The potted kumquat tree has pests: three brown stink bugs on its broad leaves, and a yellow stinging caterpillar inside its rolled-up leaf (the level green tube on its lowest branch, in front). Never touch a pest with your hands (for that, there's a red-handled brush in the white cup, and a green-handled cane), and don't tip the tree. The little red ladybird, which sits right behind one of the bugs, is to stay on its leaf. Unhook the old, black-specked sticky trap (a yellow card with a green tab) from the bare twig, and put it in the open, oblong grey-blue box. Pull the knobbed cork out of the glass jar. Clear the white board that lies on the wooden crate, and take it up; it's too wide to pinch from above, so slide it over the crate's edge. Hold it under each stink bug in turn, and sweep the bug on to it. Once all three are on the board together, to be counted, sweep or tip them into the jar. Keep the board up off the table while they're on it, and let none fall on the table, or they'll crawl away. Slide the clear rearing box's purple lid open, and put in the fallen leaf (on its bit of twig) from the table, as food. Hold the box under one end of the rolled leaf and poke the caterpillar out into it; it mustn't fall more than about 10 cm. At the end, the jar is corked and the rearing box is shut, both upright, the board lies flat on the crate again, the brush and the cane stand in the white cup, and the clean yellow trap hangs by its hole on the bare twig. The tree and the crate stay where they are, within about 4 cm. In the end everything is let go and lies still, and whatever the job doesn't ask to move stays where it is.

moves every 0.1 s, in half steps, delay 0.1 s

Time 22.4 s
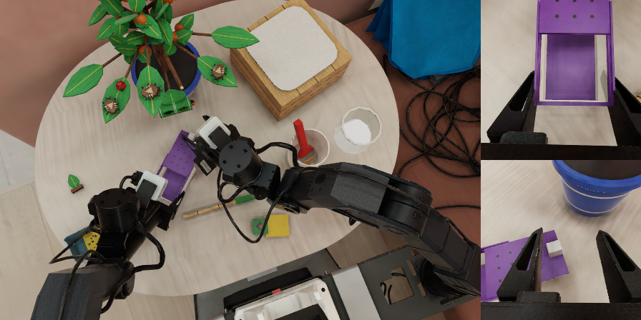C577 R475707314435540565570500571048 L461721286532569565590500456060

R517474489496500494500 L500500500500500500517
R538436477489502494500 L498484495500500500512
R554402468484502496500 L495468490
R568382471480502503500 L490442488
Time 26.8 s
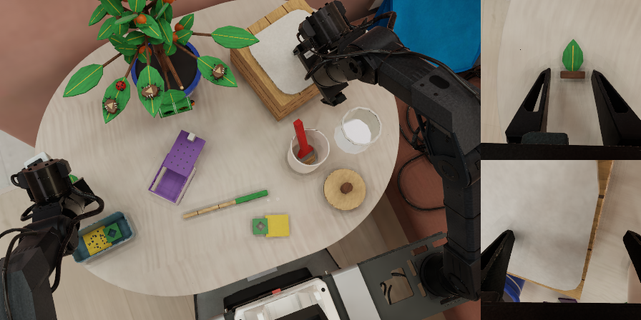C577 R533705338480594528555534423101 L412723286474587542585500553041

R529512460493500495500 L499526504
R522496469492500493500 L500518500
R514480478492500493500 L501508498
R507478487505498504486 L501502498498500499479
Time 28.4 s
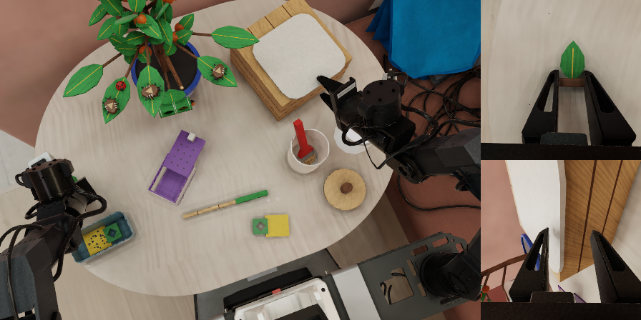C577 R537703333450549571528587460036 L412726287474587542585500553025

R496492499505498504500
R495484502505498504500
R494480504507500505500
R494480504505500504500
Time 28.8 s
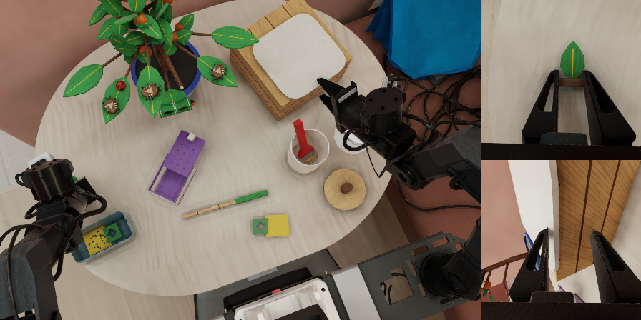C577 R538705333450549571528587460036 L412726287474587542585500553025

R495482502505498504500
R495486502
R497488503
R497492501
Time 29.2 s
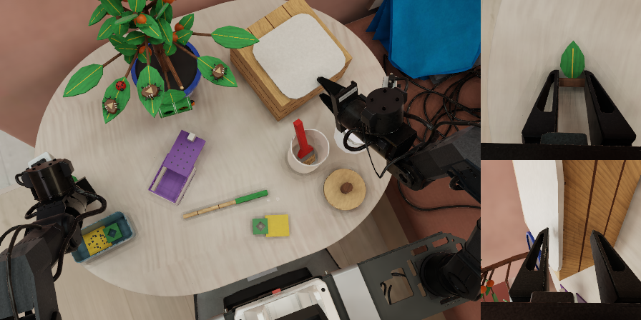C577 R537704333449547572527588461036 L412726287474587542585500553025

R497494501
hold
hold
hold
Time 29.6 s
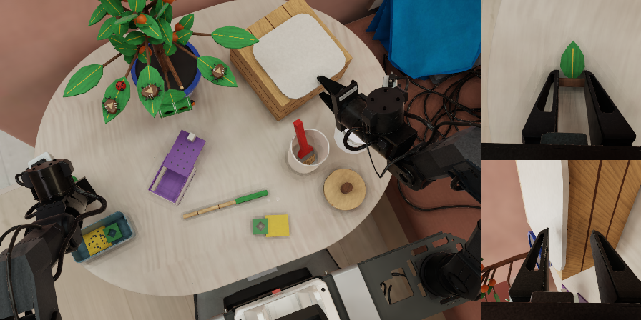C577 R537703333449547572527588462036 L412726287474587542585500553025

hold
R499496502492500493507 L502484501
R497492503485500488507 L502468501
R492482510480500484511 L513448500500506500500
R493480514476500483508 L522434504502512501500
R488484521474500482513 L545432505504526501500
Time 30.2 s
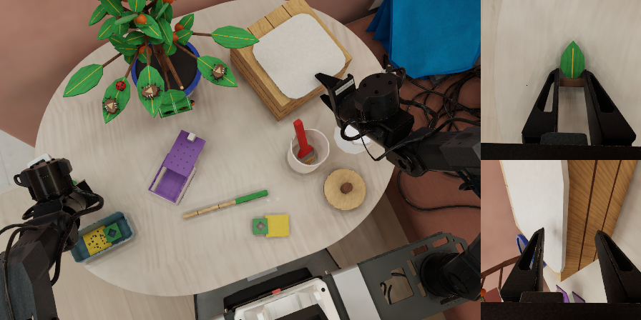C577 R537702334455563563537578449048 L413722284477590538586501551025

R487490525471502479510 L568440501500536500500
R484502526473502480509 L600446493494554500500
R484512526476500483500 L622442491492570499500
R492528516484500490500 L635448497494578498500
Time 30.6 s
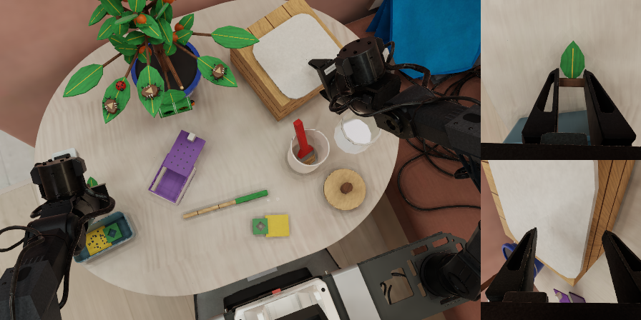C577 R534701338464579550546562436061 L432713282492593537599502516025

R497540509493502495500 L632456505496580499500
R500544500 L615476511498570499500
R501542498 L598490516499558497500
R503526499 L567512514499538497500
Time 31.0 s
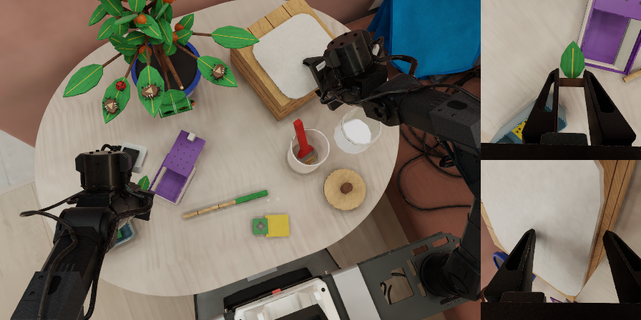C577 R533706340465579550546561436061 L454709282511594532594501466025

R504522495 L544522514501522498500
R505522493 L522532510502510501500
R506522494 L514538509504504501500
R506522494 L509538505
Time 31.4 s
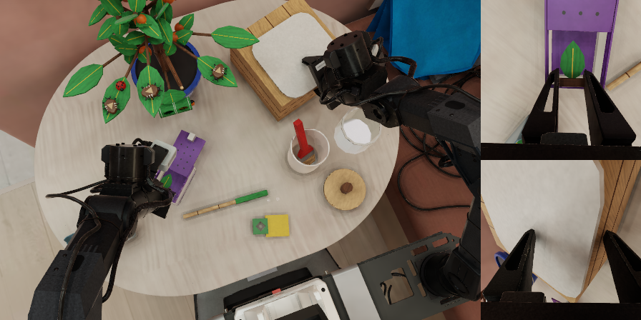C577 R533706340464579550546562436061 L460716284514594530591500458025

R506522494495500496500 L506532506
R506520494 L504514506503502499514
R505520493495500496500 L503500503503502499506
R505520491495500496500 L501494504
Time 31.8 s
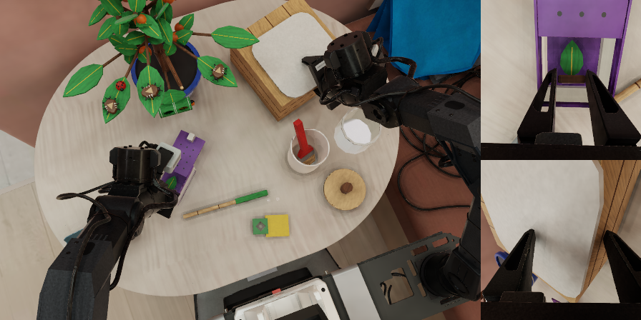C577 R533706340464578551546562436062 L460720285515594530590499457033

R505518493495500496500 L502492505
R506518494495500496500 L503492503
R506518494495500496500 L503492503
R505518491495500496500 L501494503
R505518491495500496500
R506518494495500496500
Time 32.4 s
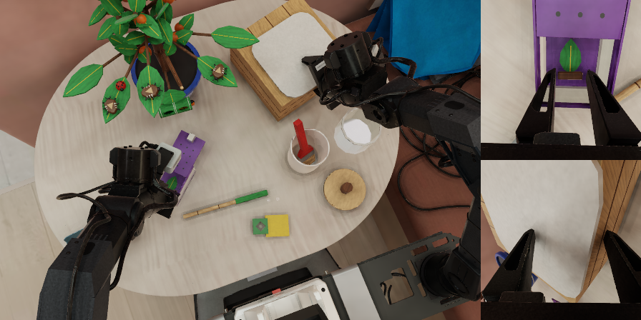C577 R533706340464578551546562437062 L460721285515594530590500457031

R506518494495500496500
R505518491495500496500
R505518491495500496500
R507518492495500496500
R507518492495500496500
R507518492493500495500
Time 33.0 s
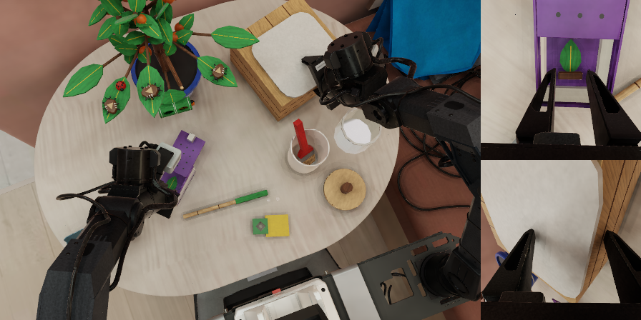C577 R533706340464578551545563437062 L460720285515594530590500457031

R505518491493500495500
R505518491493500495500
R505518491495500496500
R505518491495500496500
